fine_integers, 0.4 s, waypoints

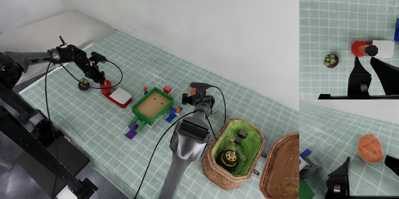R 573 -131 36, 62 39 -68, 52 -85 -2, 97. L 322 290 114, 31 1 -95, 2 -100 0, 37. Camera -67 -331 826, 49 38 -79, 61 -79 -1
57338,-13121,3601,-25889,-7211,-11189,9675,32238,28983,11356,-30942,-242,-4985,3720

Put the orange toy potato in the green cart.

58385,-13438,5793,-25656,-6901,-11958,9678,32195,29010,11368,-30952,-180,-4951,3786
